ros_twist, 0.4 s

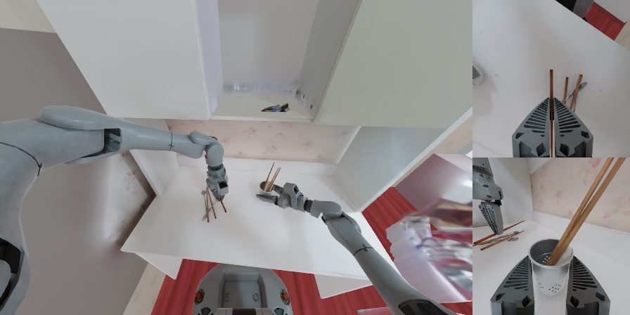R 546 -131 56, 63 68 -37, 73 -68 0, 100. L 479 118 73, 0 0 -100, -45 89 0, 6. Base. Camera 54 23 699, 78 1 -62, 0 -100 -1

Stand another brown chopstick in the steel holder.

right_twist: {linear: {x: 0.000, y: 0.000, z: 0.000}, angular: {x: 0.00, y: 0.00, z: 0.00}}
right_gripper: {position: 0.095}
left_twist: {linear: {x: -0.002, y: -0.065, z: 0.043}, angular: {x: -0.34, y: 0.10, z: 0.30}}
left_gripper: {position: 0.002}
cmd_vel: {linear: {x: 0.000, y: 0.000}, angular: {z: 0.000}}
